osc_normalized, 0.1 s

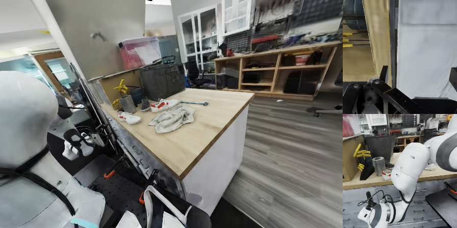R 619 -444 -77, 7 -100 -4, 2 5 -100, 87. Camera -361 -53 379, 52 -72 -47, -85 -47 -22

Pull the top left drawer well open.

[0.000, 0.000, 0.000, 0.000, 0.000, 0.000, -1.00]
